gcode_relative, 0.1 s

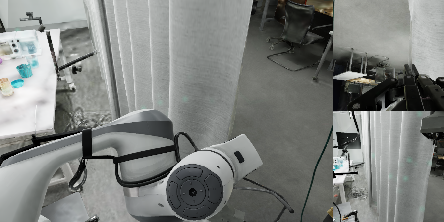R 546 -234 542, 65 41 -64, -55 84 -2, 3. Camera 201 -496 1027, 42 66 -62, 84 -54 0

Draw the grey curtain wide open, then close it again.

G91 G1 X2.1 Y8.8 Z0.0 A0.0 B0.0 C0.0 S0.4
